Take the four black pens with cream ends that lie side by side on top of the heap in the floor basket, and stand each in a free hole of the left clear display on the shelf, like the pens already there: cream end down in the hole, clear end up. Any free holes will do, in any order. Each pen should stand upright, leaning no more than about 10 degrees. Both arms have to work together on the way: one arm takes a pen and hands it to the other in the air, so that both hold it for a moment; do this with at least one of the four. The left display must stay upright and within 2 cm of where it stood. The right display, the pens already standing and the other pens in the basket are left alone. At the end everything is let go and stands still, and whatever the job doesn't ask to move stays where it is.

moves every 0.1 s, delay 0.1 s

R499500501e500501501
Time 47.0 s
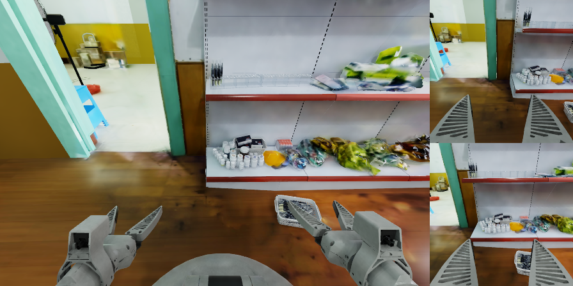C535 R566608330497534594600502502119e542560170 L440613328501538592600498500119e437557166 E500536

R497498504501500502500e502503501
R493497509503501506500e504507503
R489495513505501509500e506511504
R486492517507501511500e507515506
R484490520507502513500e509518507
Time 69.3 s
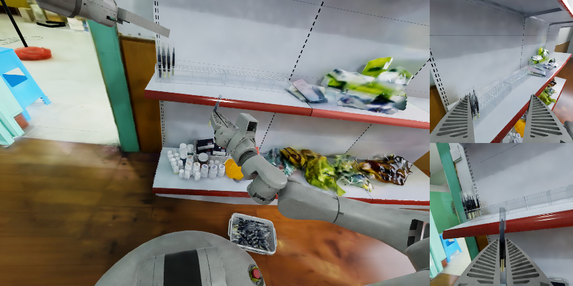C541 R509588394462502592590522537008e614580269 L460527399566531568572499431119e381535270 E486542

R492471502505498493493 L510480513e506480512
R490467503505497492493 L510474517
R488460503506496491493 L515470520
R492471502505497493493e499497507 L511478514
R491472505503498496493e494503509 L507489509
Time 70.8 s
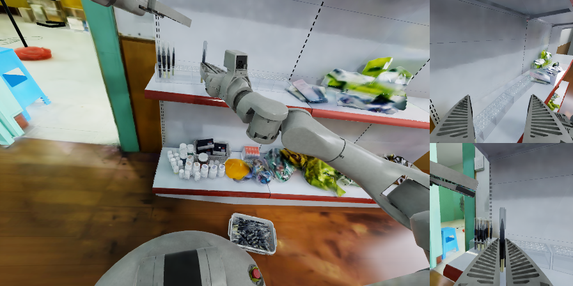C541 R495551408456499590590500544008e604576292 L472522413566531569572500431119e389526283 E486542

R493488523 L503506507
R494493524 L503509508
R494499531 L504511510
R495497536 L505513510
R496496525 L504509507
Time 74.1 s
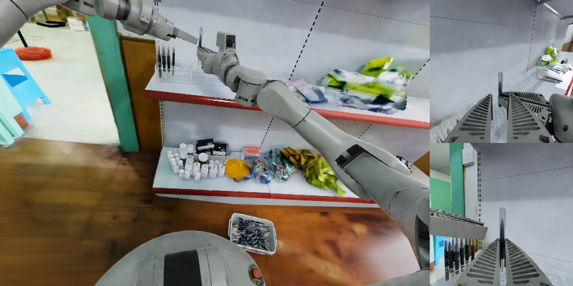C541 R490546439456499590590501544008e587575307 L484538432565532569573499431033e402528295 E486542

L512494512
L511494510
L509493509
L507493507
L505493505
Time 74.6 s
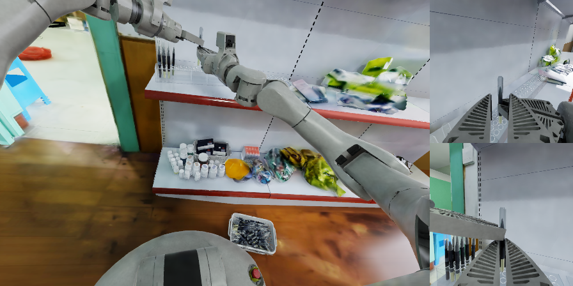C541 R490547439456499590590501544008e587575307 L489540437565532569573499431035e408526299 E486542

L505493505
L505493505
L503492503
L503492503
L503493503
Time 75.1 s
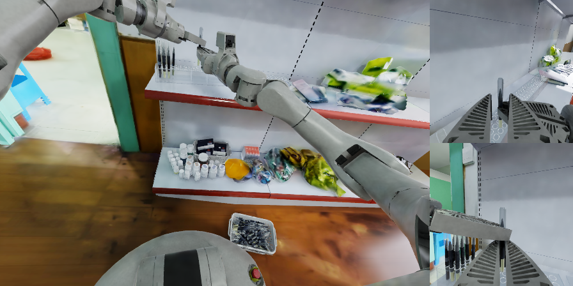C541 R490547439456500590590501544008e587575307 L491540439566532569573499431035e410525300 E486542

L504492503
L502492502502500500465
L501491501502500500465
L500493500501500500484
L500494500501500500492
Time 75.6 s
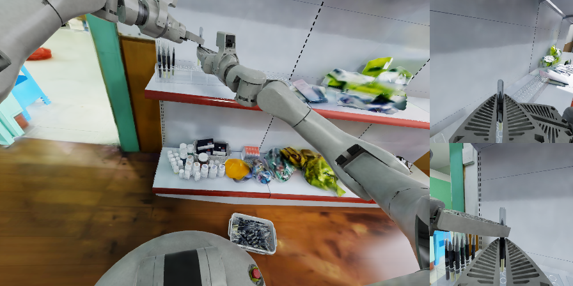C541 R490547439456499590590501544008e587575307 L492540440566531569573499431009e411525301 E486542

L500494500501500500492
L500494500501500500492
L500495500
L500496500
L500496500
L500497500
L500497500
L500498500
hold
R500502500
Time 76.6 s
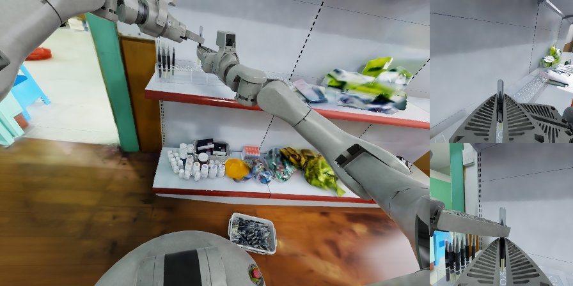C541 R490546439456499590590501544008e587575308 L492539440565531569573500431009e411525300 E486542

R500502500
R500503500
R500503500500500499526
R500503500500500499526
R501503499500500500522
R501502499 L500504500
R506501486 L500503500
R512499473 L500503500
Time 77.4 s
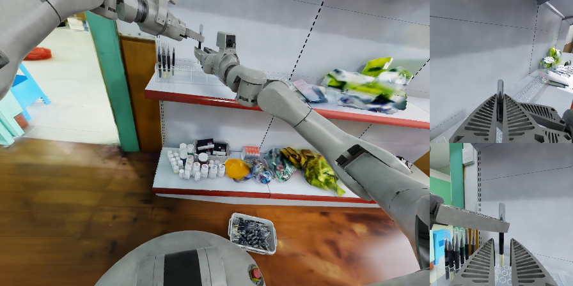C541 R491547438456499590590500544032e588574307 L492538440566530569573500431009e411524300 E486542

R517501468495500498528 L501503500
R518504468491500495528 L501503500
R517503471491500494540 L500502500
R514502476492499495540
R512500481494500496540
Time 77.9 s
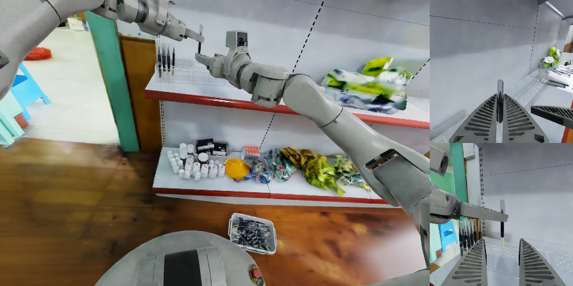C541 R497548423456512589589502545078e598570303 L492538440565530569573500431009e411524300 E486542

R508498490497500497533
R505499491498500498520
R506498490497500498508
R506498490497500498500
R505497493
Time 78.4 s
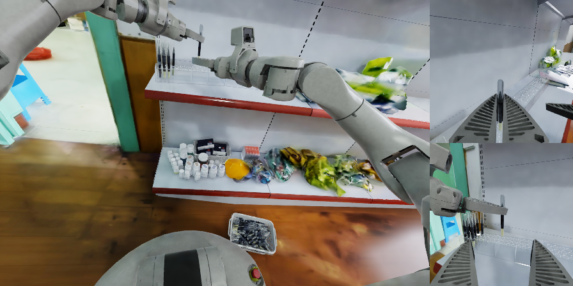C541 R501549417456521587589501545118e602566303 L492538440565530569573500431009e411524300 E486542

R504498494499500499500
R503500495498500499500
R504500495
R503497495499500499500
R503499495
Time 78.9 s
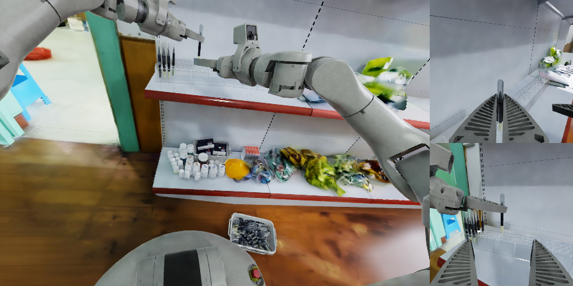C541 R502550414456524587589501545118e604564303 L492538440565530569573500431009e411524300 E486542

R502498497499500499500
R502498499e503494501
R501497500
hold
hold
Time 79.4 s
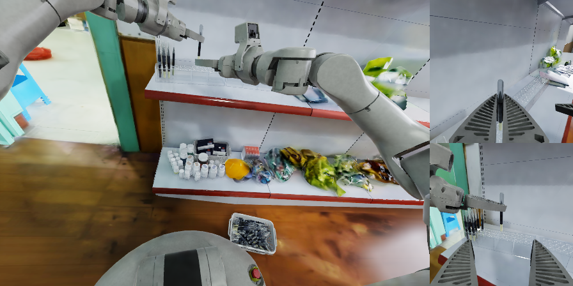C541 R503549413457526587590500544118e605562303 L492538440565530569573500431009e411524300 E486542

hold
hold
L501504501
L501506501
L502508501
L501510501
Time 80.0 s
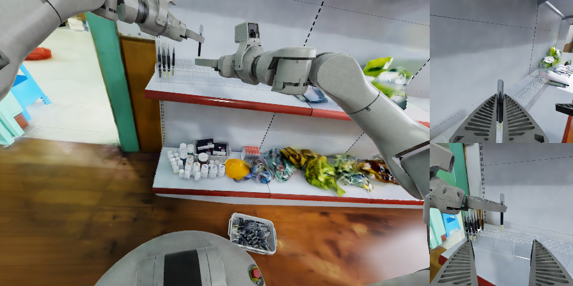C541 R503549413457526586590501545118e605562303 L492539440566530569573500431009e411525300 E486542

L501511501
L501510501
L501512501
L500512501
L499513501
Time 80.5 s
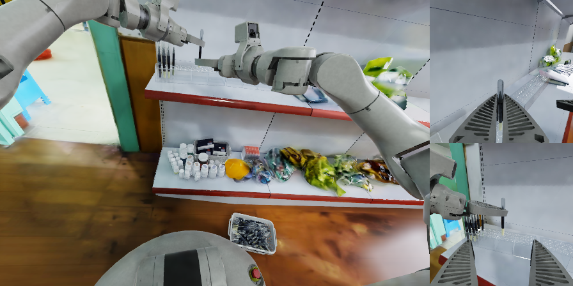C541 R503549413457526586590501545118e605562303 L493542440566530569572499431009e411527301 E486542

L499513501
L499513501
L499513501
L498513501
L499513500
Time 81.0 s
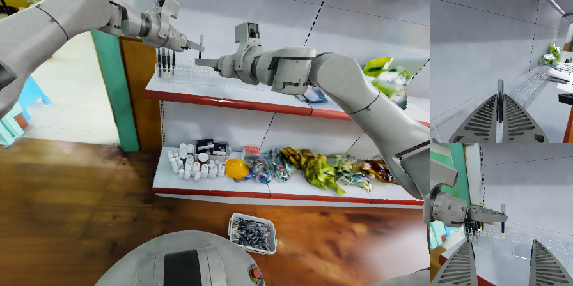C541 R503549413457526586590501545118e605562303 L493547440566530569572500431009e411529300 E486542

L499513501
L499513501
L498512501
L498511501
L499509500
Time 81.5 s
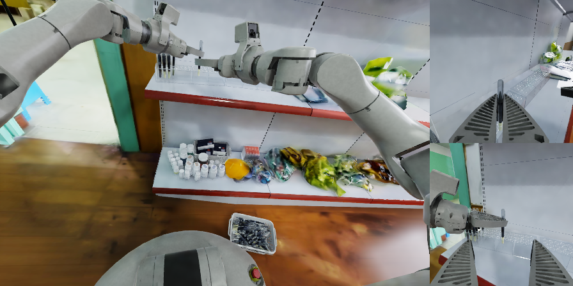C541 R503549413457526586590501545118e605562303 L493551440566530569572499431009e410532300 E486542

L499509500
L499509501
L499509501
L499507501
L498506501
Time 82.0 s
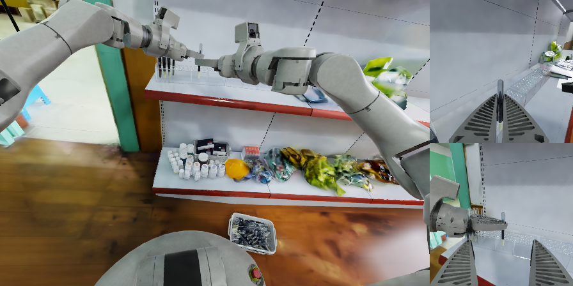C541 R503549413457526586590501545118e605562303 L493554440566530569572500431009e410533300 E486542

L498504501
L498504501
L499504501
L499504501
L499503501
hold
